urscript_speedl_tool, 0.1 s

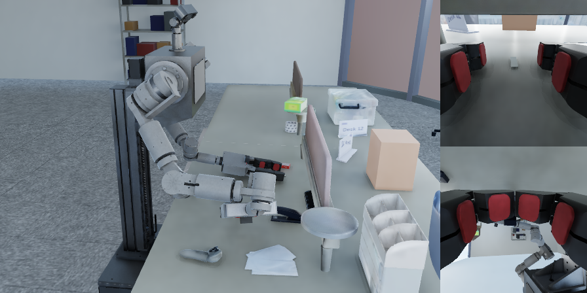R 72 816 1498, -11 50 86, -99 -1 -12, 1. L 292 842 1952, 98 18 -3, -4 5 -100, 106. Base. Head -7 49. Camera 868, 0 34 94, 100 0 0

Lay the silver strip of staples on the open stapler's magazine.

speedl(in_tool([0.000, 0.000, 0.000, 0.00, 0.00, 0.00]), a=5) # right
rq_move(255) # right
speedl(in_tool([0.004, 0.000, 0.003, 0.00, 0.00, 0.00]), a=5) # left
rq_move(0) # left
set_base([0.000, 0.000, 0.00])
set_head([0.00, 0.00])
